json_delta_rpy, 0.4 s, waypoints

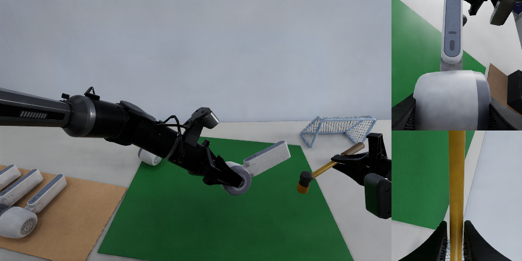R 357 -344 131, 76 47 -45, 36 28 89, 13. L 289 -63 159, -4 -85 -52, -85 -24 46, 51. Camera 11 5 470, 81 1 -59, 2 -100 2

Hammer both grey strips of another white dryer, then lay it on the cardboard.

{"right": {"position": {"x": 0.0, "y": -1.2, "z": 2.3}, "rotation": {"roll": 0.8, "pitch": -0.2, "yaw": 0.2}, "grip": 0.00}, "left": {"position": {"x": 4.8, "y": 0.5, "z": 11.1}, "rotation": {"roll": 17.5, "pitch": 45.7, "yaw": 38.7}, "grip": 0.47}}
